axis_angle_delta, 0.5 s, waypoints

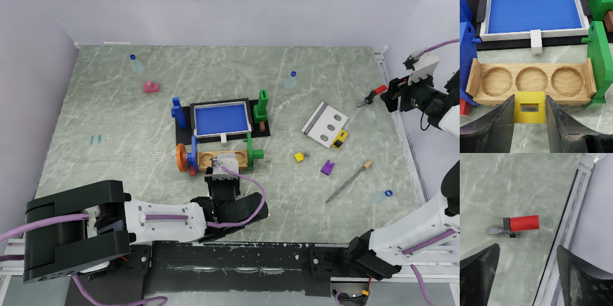R 467 -479 107, 86 18 -48, 33 -91 25, 61. L 239 22 60, 96 6 -28, 6 -100 0, 30. Camera 1 -1 720, 39 1 -92, 1 -100 0

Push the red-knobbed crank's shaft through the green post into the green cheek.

right position: 1.3 1.0 -0.9; rotation: 0.29 -0.17 0.94 3.3; gripper: 6.2
left position: 0.0 0.0 0.0; gripper: 0.0
